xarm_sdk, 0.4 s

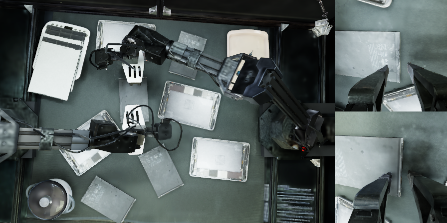R 182 60 16, -29 13 -95, 96 9 -28, 22. L 23 56 28, 22 0 -97, -97 -5 -22, 27. Camera 6 -12 840, 7 -6 -100, 0 -100 6
right.set_servo_cartesian([182.2, 60.3, 16.0, -163.8, -8.8, 92.9])
right.set_gripper_position(309)
left.set_servo_cartesian([23.3, 56.1, 27.7, -167.1, -0.9, -87.2])
left.set_gripper_position(385)

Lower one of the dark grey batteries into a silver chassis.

right.set_servo_cartesian([180.9, 67.1, 28.7, -164.3, -10.5, 93.6])
right.set_gripper_position(301)
left.set_servo_cartesian([27.2, 51.7, 31.0, -167.1, -1.9, -86.6])
left.set_gripper_position(365)
